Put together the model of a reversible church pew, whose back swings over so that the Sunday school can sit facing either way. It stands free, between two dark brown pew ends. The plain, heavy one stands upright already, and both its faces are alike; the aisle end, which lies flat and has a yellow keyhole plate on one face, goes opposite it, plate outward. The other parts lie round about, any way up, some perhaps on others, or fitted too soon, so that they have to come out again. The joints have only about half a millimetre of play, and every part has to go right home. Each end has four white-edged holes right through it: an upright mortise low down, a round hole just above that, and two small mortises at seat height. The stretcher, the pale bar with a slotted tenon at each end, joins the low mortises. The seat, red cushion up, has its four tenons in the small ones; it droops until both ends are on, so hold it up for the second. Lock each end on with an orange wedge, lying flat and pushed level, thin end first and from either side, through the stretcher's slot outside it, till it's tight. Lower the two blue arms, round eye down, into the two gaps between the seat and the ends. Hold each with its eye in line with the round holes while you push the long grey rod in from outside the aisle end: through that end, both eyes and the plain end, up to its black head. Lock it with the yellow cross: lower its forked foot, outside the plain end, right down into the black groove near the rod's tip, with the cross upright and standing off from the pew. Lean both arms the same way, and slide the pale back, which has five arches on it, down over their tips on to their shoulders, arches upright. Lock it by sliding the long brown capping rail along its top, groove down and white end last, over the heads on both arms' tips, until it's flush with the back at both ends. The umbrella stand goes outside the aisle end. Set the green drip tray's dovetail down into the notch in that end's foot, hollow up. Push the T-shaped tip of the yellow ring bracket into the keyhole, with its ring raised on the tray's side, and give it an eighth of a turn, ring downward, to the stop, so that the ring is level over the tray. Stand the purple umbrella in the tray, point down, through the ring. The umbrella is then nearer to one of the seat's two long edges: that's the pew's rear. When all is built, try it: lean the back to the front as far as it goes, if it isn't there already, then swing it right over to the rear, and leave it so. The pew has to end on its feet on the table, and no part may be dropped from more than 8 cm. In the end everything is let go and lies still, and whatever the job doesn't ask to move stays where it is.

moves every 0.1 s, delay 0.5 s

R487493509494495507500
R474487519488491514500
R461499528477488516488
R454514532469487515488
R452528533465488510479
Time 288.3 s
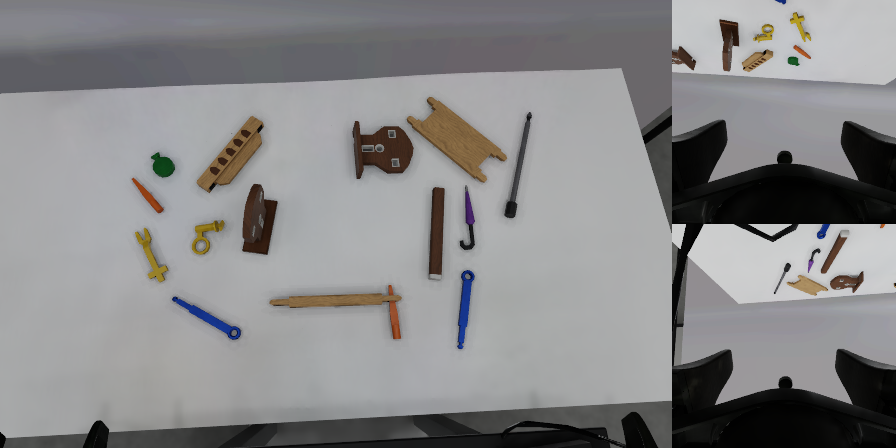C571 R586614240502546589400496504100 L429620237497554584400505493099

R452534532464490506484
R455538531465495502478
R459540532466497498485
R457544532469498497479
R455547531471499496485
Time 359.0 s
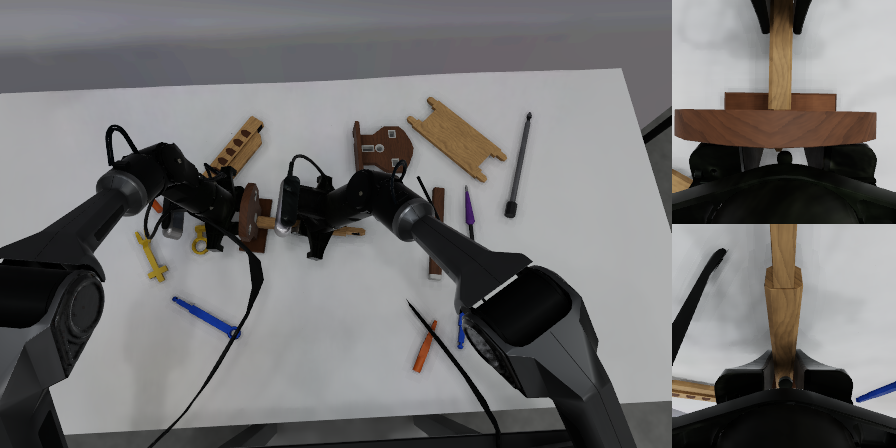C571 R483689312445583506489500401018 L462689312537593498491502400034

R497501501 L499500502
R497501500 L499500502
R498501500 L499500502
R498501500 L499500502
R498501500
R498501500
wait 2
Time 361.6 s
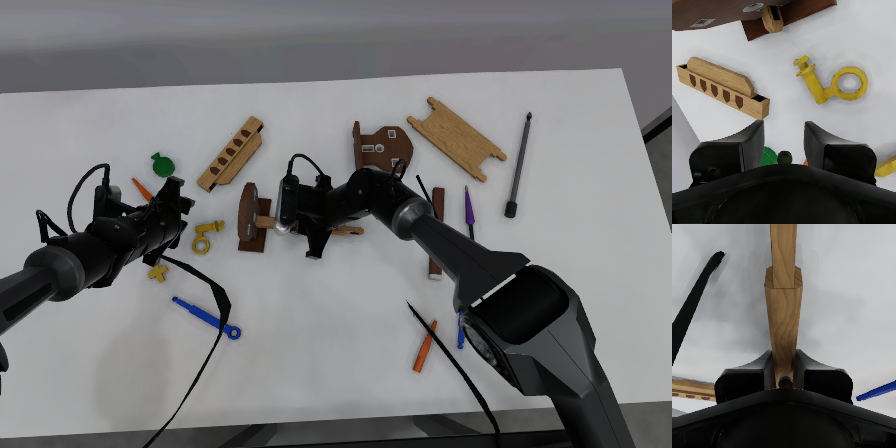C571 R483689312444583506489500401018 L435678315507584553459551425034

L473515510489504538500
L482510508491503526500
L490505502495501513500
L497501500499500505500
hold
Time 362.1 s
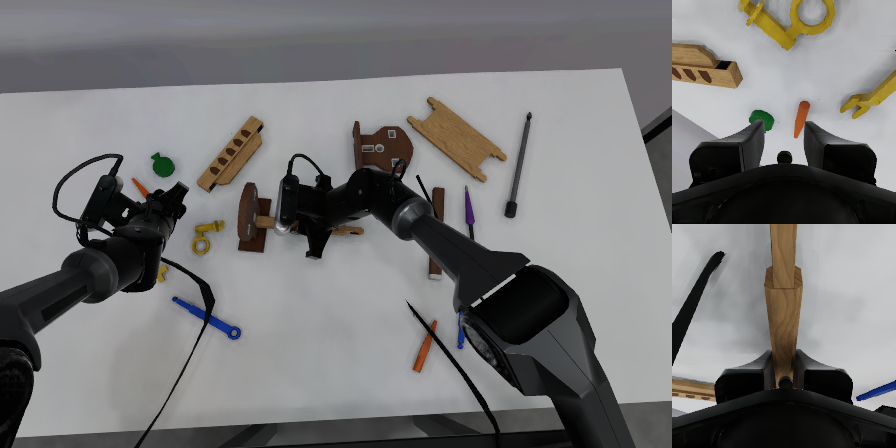C571 R483689312444583506489500401018 L425678316475580554433526430034

hold
hold
hold
hold
hold
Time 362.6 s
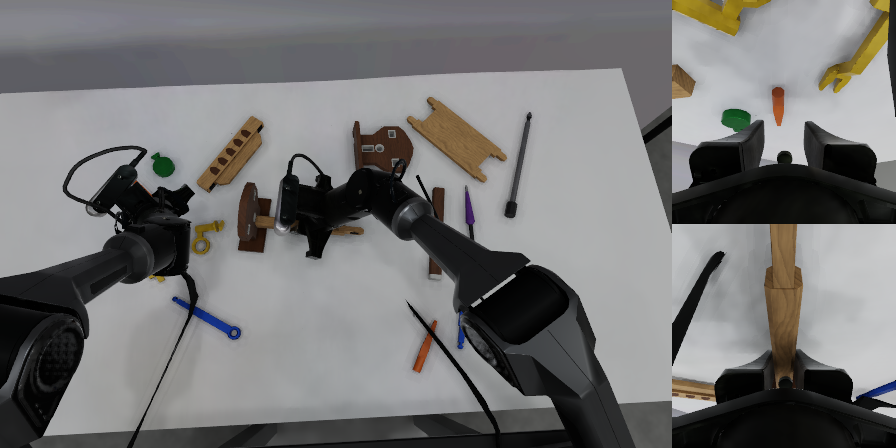C571 R483689312444583506489500401018 L418681318456576548428501431034

hold
hold
hold
hold
L498511502
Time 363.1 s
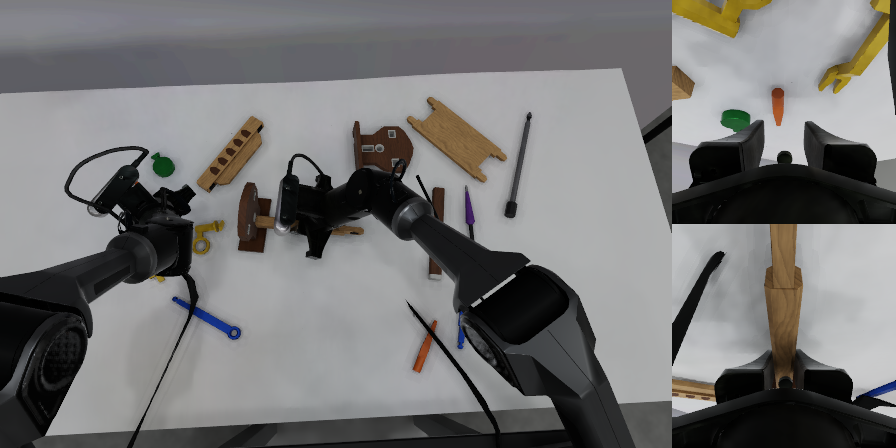C571 R483689312444583506489500401018 L419681318455575548428500431034

L497519503
L497519503
L494516504
L492513506
L492512507
L493511506
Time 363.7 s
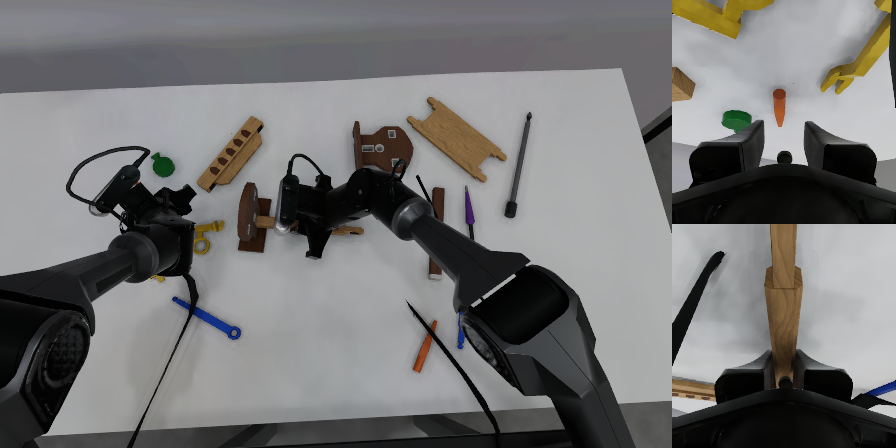C571 R483689312444583506489500401018 L419683318455575549427500432034

L495507503
L496506503
L495506503
L495507504
L495508504
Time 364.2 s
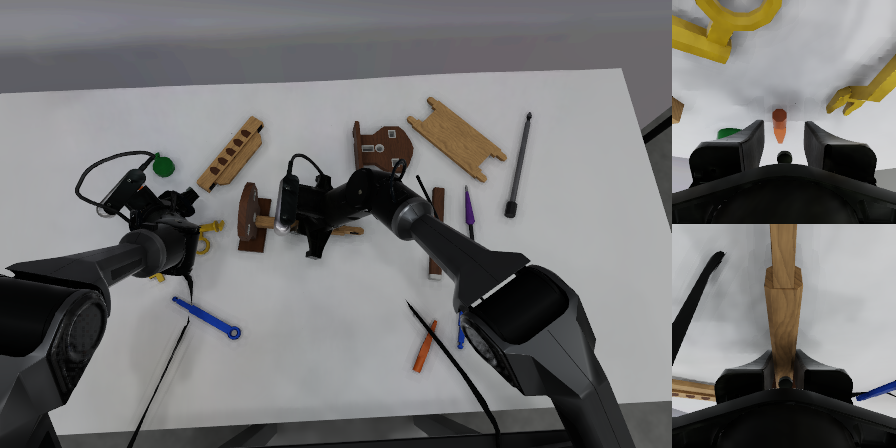C571 R483689312444583506489500401018 L417689320454574549427500431034

L496507503
L498505502
L499504500
L499503500
L499503499
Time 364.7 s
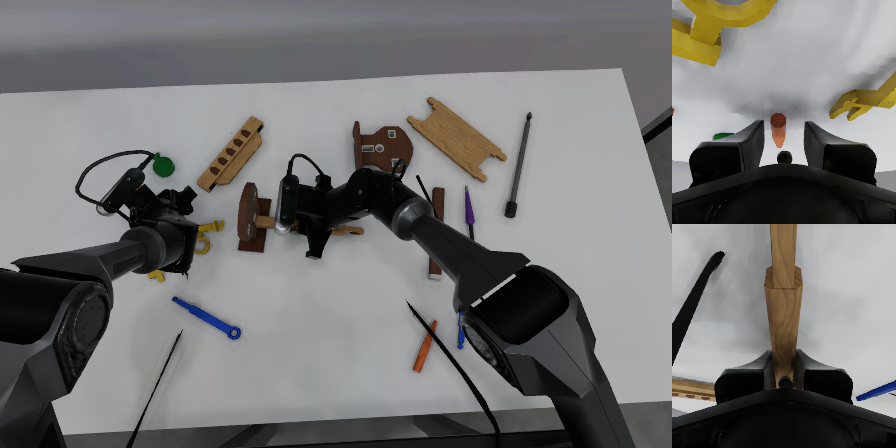C571 R483689312444583506489500401018 L415691322453574549427499431034

L499502499499500498466
L499502499499500498466
L500501500499500499481
L500500500500500500489
L500500500500500499489
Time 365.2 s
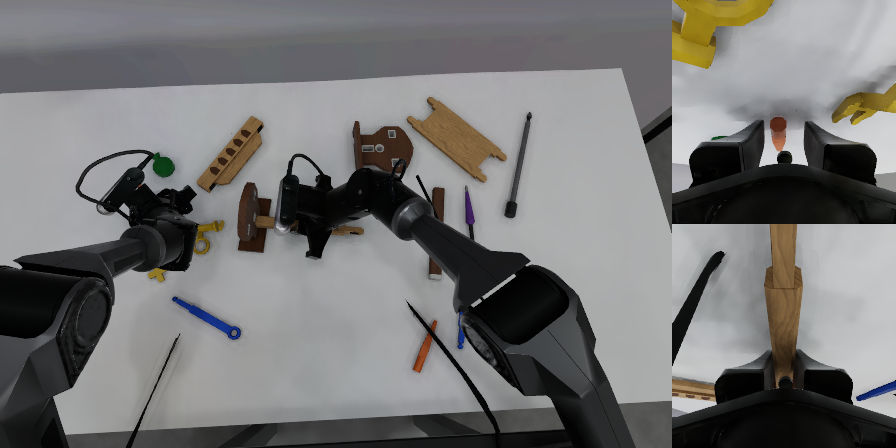C571 R483689312444583506489500401018 L415692322454574549427500431034

L500500499500500500489
hold
hold
hold
hold
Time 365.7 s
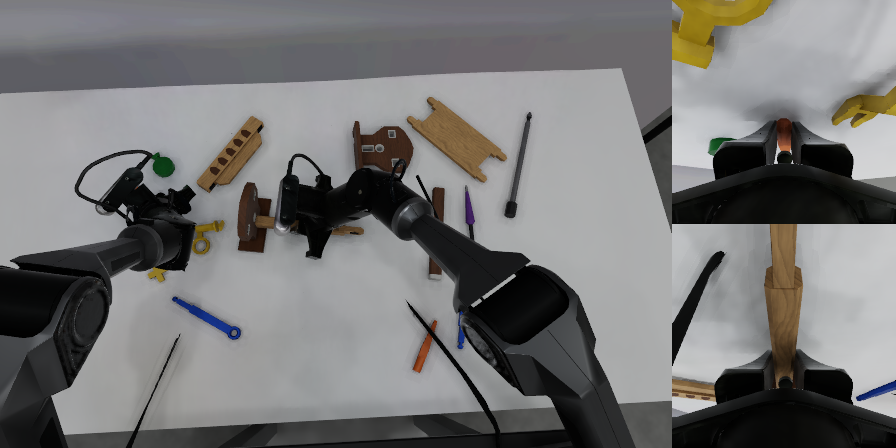C571 R483689312444583506489500401018 L414693322455575548427501431012

L500488499
L500475499501501501490
L510463486503511507490
L520457474505520512490
L534466461505529514490
L543475456504535514490
L548487453504536509490
L550494453503537505490
L553501456502535499490
L555506459501534495490
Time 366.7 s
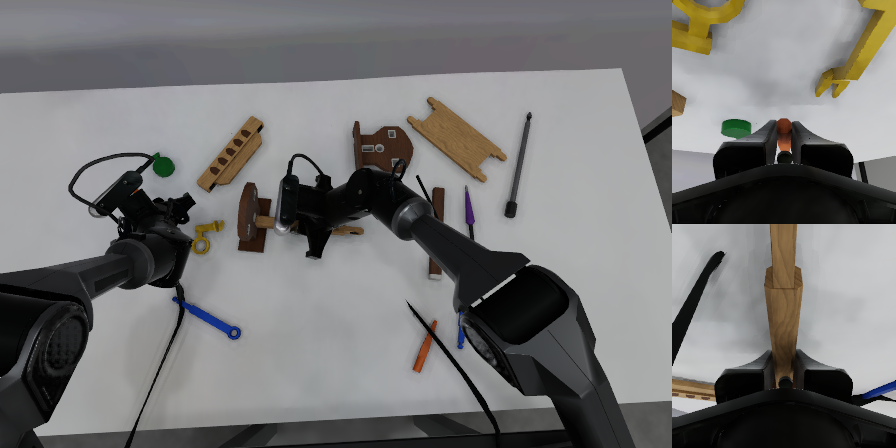C571 R483689312444583506489500401018 L420682315459571557416494446012

L554514469499529491490
L552519478498525488490
L538517494498516491490
L524510506500509494490
L512503510501503497490
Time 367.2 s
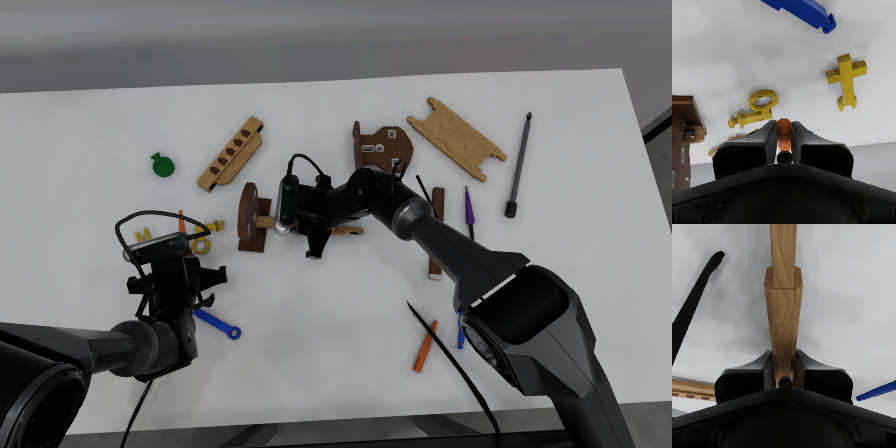C571 R483689312444583506489500401018 L437682297484571569401487490012

L506500509
L502500504
L501500503
L501500503
L501500503
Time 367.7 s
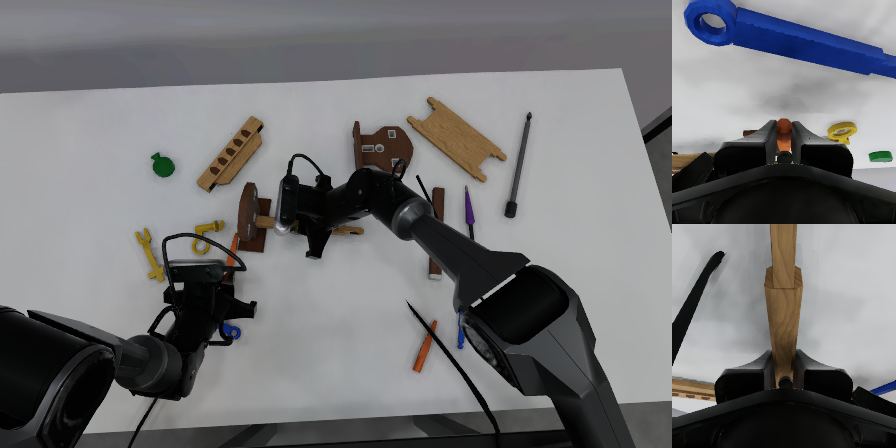C571 R483689312444583506489500401018 L454688292511573567402499518012

L501499502
L501499502
hold
hold
hold
